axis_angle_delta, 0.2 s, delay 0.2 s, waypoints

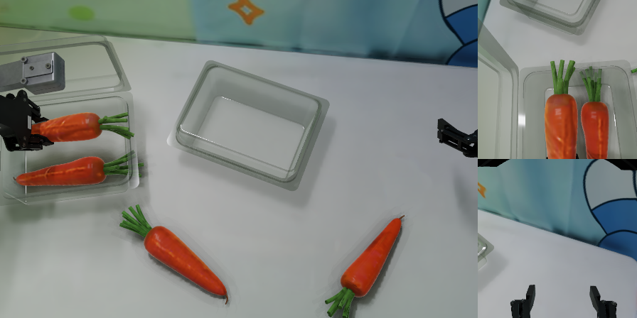R 465 -313 144, 77 24 -59, 27 -96 -4, 70. L 474 318 75, 16 -34 -93, -98 -14 -11, 25. Camera 107 10 836, 39 1 -92, 1 -100 0

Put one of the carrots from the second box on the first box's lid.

left position: -3.0 -6.1 3.3; rotation: -0.77 -0.06 0.64 24.3; gripper: 1.8
